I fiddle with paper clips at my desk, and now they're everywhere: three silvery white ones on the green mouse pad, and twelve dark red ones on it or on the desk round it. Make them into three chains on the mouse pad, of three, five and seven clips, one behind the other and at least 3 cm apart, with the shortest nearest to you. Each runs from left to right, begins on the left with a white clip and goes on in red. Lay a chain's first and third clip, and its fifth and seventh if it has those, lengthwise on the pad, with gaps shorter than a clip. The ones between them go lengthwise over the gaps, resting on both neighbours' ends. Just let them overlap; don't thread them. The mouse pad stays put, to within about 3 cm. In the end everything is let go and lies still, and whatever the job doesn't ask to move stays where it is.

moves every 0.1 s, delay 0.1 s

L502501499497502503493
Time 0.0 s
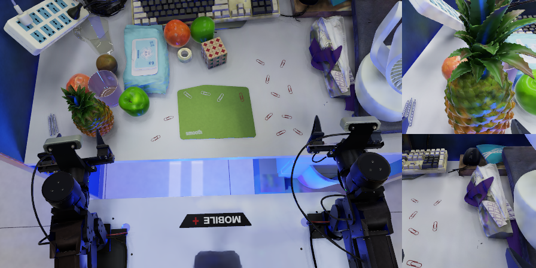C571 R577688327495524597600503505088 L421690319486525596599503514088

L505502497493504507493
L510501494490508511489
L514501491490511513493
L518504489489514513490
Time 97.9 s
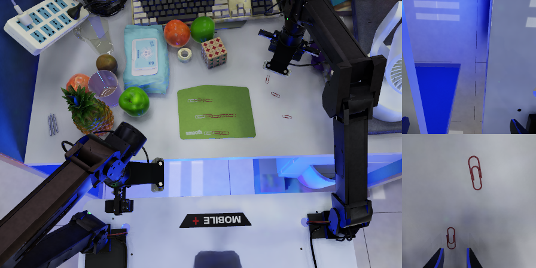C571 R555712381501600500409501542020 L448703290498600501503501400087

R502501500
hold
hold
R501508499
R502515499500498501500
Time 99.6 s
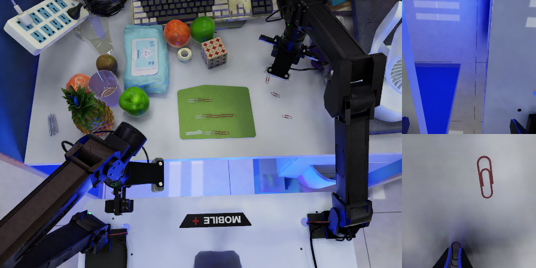C571 R555718381500600500409500541007 L448703290498600501503501400087

R502495499
R499488498500504499494
R496480496500508499494
R487477492500513500494
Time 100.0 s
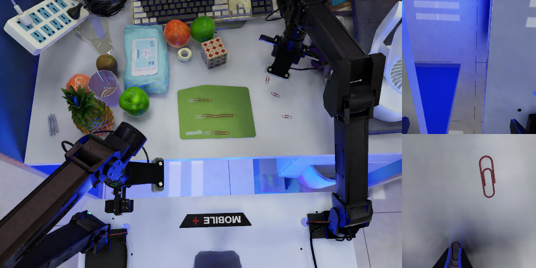C571 R556717380501600499410502543007 L448703290498600501503501400087

R479475488501517501494
R470480484502518501494
R468486481501519501494
R468491482501519501494
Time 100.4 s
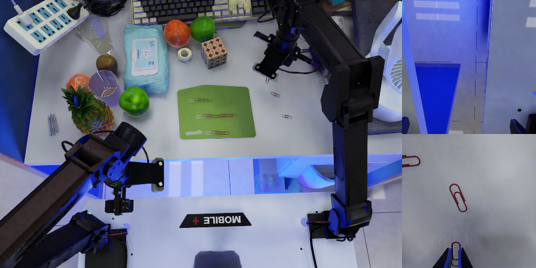C571 R549712375502600498419503559008 L448703290498600501503501400087

R468491483502519501494
R468491484502519501494
R467491484502519501494
R468492484502520501494
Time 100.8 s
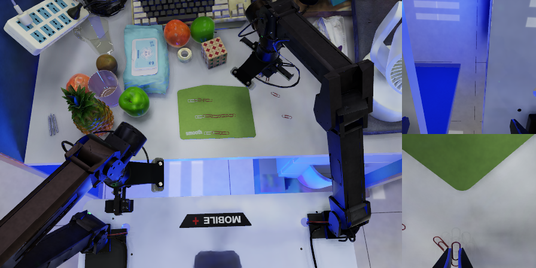C571 R537712368502600497434503575008 L448703290498600501503501400087

R468492483502520501494
R469493484502519501494
R470493484502519501494
R474494486502519501494
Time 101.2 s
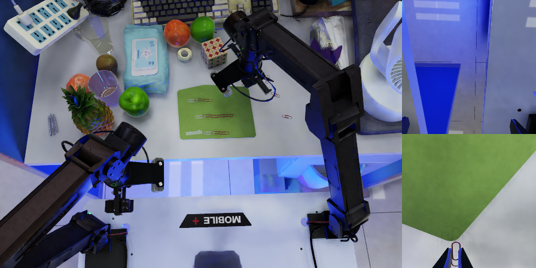C571 R526712361503600498452504587008 L448703290498600501503501400087

R476494488502520501494
R480495491502520501494
R483497493502519501494
R486498494501519502494
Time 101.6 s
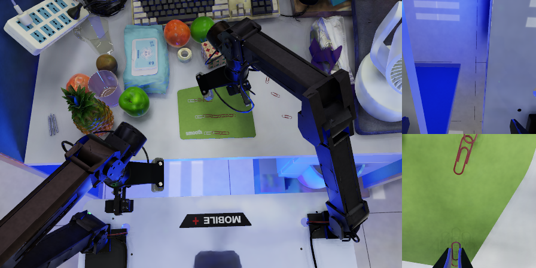C571 R518713356503600498472503596008 L448703290498600501503501400087

R488500494501519501494
R490500495501517501494
R491501496501514501494
R492500498501509501494
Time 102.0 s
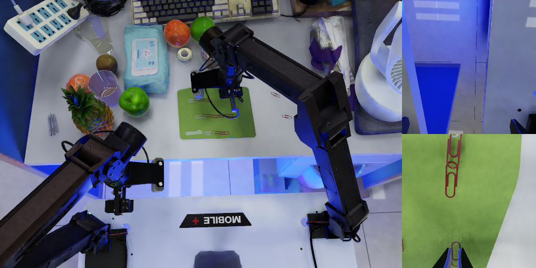C571 R514714354503600499493501600008 L448703290498600501503501400087

R493500498500504501494
R493500498
R493500498
R492500499
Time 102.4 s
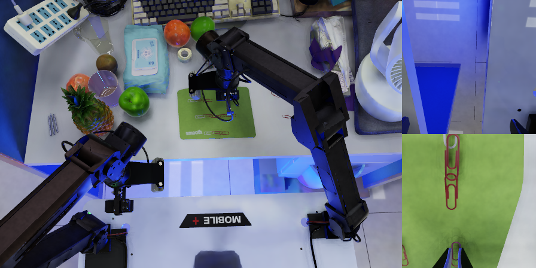C571 R513716352504600498498502600008 L448703290498600501503501400087

R492500498
R494499498
R496497499
R497496500
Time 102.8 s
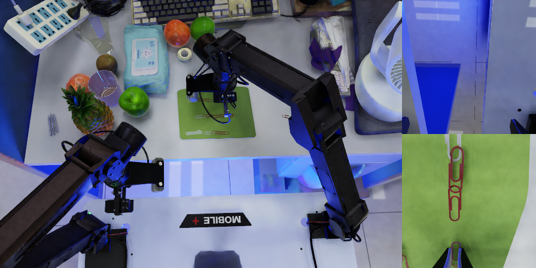C571 R511717352503600498498502600008 L448703290498600501503501400087

R498496500
R498496501
R497496501
R497496500
R498497500
R499498500
R499497500
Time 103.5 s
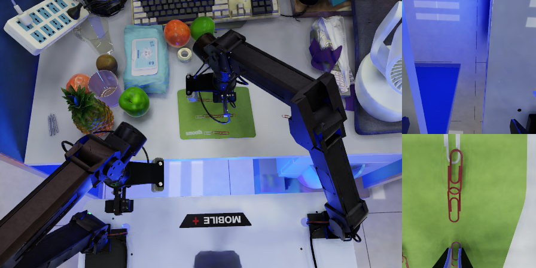C571 R511717352503600498498502600008 L448703290498600501503501400087

R499498500
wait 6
R499500500
R498500500
hold
hold
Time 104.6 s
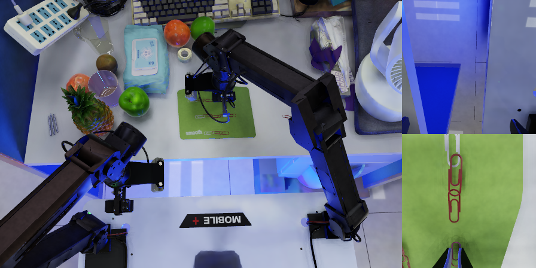C571 R510716352502600499498501600008 L448703290498600501503501400087

hold
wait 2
R500501499500501500514
R500501499500501500514
R501496500500500500511
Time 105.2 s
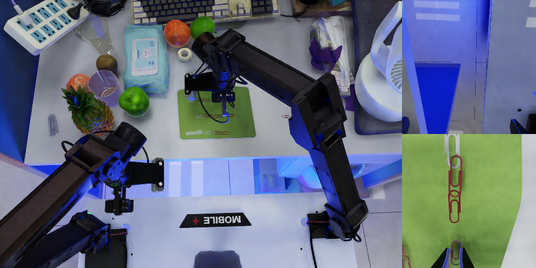C571 R510716352502600499499501600014 L448703290498600501503501400087

R501492500
R506487503500494500500
R512483505500489500500
R519485509501483501500
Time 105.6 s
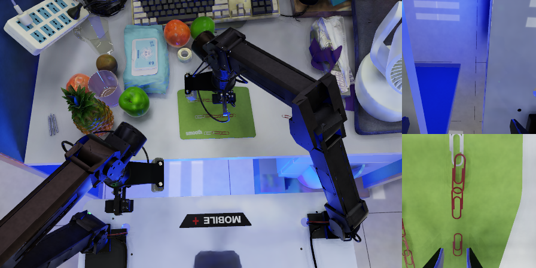C571 R511714352502600498495502600020 L448703290498600501503501400087

R527489513501479501500
R532495514500477500500
R532497514500476500500
R532498513500475500500
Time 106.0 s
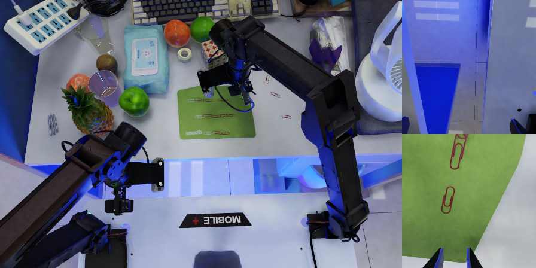C571 R521711357502600499472502596020 L448703290498600501503501400087

R531498514501475500500
R527499513501475501500
R524499512501475501500
R520499509501475501500
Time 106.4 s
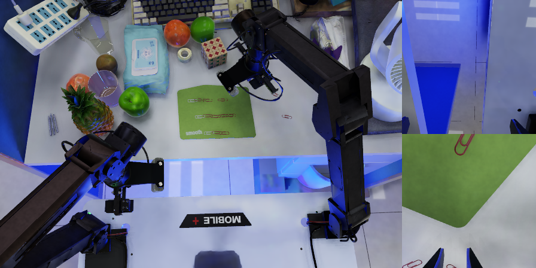C571 R532711362502600498446502584020 L448703290498600501503501400087

R517499508501475500500
R514500507501475500500
R512500506500475500500
R510500505500476500500
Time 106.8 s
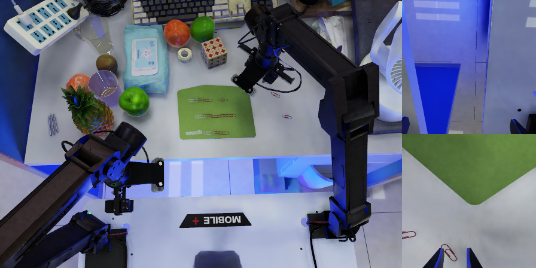C571 R538711365501600499424502565020 L448703290498600501503501400087

R509501504500476500500
R508503502500476500500
R507503502500476500500
R507503502500478500500
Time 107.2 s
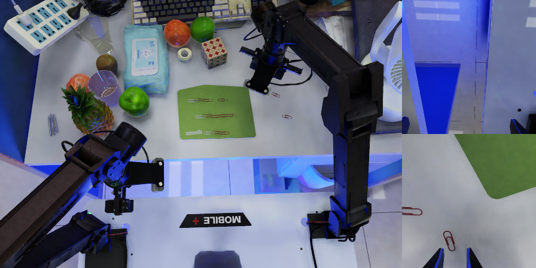C571 R541711367501600500409501541020 L448703290498600501503501400087

R506503503500481500500
R507504503500489500500
R507504502499495499500
R505504501
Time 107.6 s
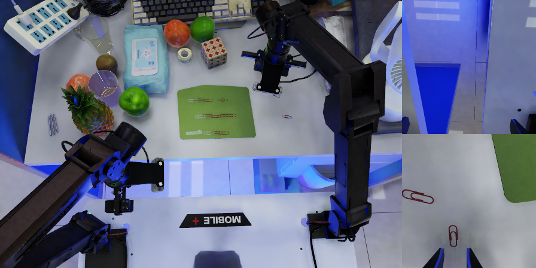C571 R543712368500600500403500523020 L448703290498600501503501400087

R502503500
R502501499
R502501499
R502501499
R502501499
R502501499
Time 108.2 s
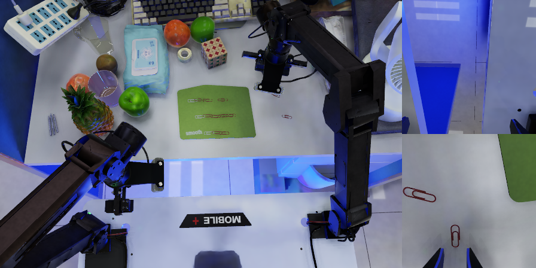C571 R544712368500600500402501522020 L448703290498600501503501400087

hold
hold
R501508500500499500500
R500515500
R500516501
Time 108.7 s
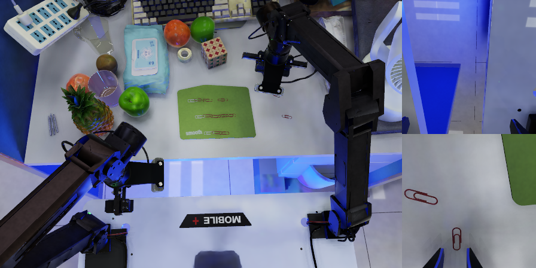C571 R544714368501600499402501521020 L448703290498600501503501400087

R500512502
R500508502
R500506502
R500504501501499500495
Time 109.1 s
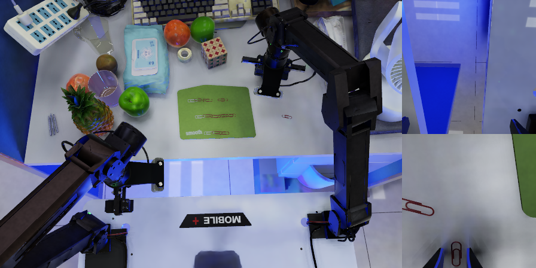C571 R544718367501600499402501521020 L448703290498600501503501400087

R500504501501499500495
R500504501501500500482
R501504501500500500484
R502504500500500499494
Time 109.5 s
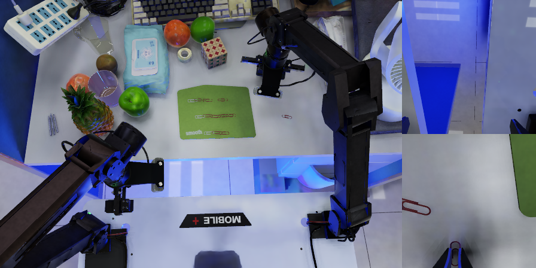C571 R543718368500600500402500520007 L448703290498600501503501400087

R502504500500500499494
R502504500500500499494
R502499500
R502495500
R499487498500506499494
R494480498500511500494
R483478495500517501494
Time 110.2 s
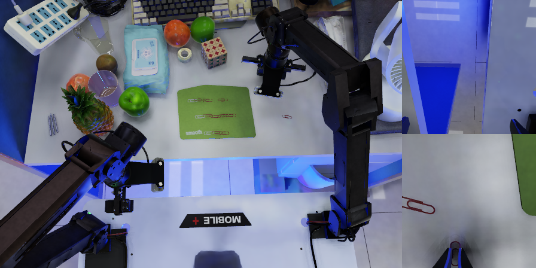C571 R544717368502600499403502523007 L448703290498600501503501400087

R475478491501521501494
R467484487501522501494
R466488487501523501494
R465492487501524501494
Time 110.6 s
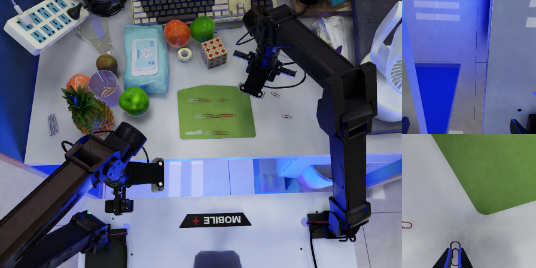C571 R535712364502600499411502545008 L448703290498600501503501400087

R465493487501525501494
R465495487501525501494
R466497488500524501494
R470499489500524501494
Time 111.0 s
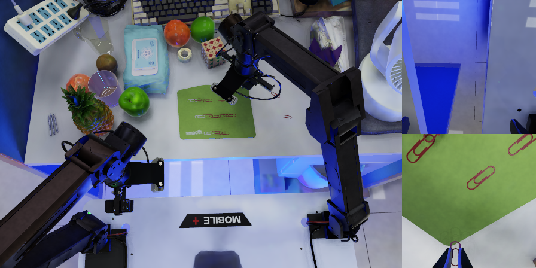C571 R522711359502600500427502568008 L448703290498600501503501400087

R473499490500524501494
R478499491500525501494
R480500493500525501494
R484500494500524500494
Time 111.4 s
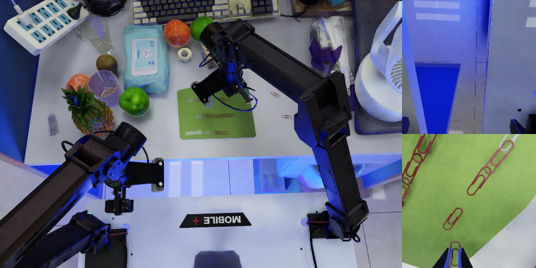C571 R513712355502600499449502586008 L448703290498600501503501400087

R486501495500524501494
R488500496500524501494
R489500497501524501494
R490500498501520501494
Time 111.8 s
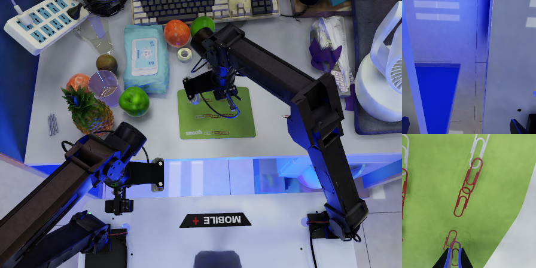C571 R509714353503600499475502597008 L448703290498600501503501400087

R491500498501517501494
R491501499501511502494
R491500500501506502494
R491501499
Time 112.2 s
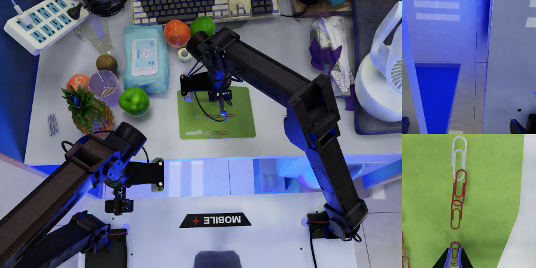C571 R507715352503600499492501600008 L448703290498600501503501400087

R492501499
R493499500
R495498500
R495497501
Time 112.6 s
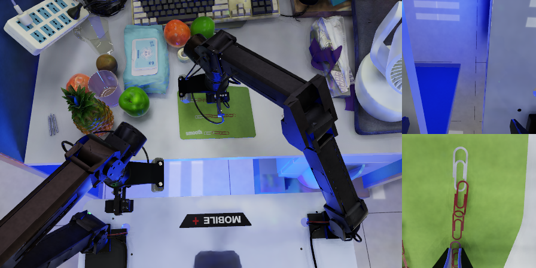C571 R506717352503600499494502600008 L448703290498600501503501400087

R496497501
R496497500
R496496501
R496496500
R497497500
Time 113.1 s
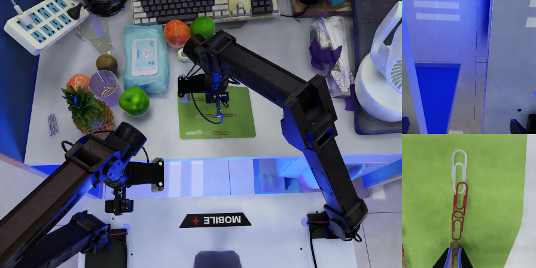C571 R506717352503600499494501600008 L448703290498600501503501400087

R498498500
R499498500
R499498500
R500498500
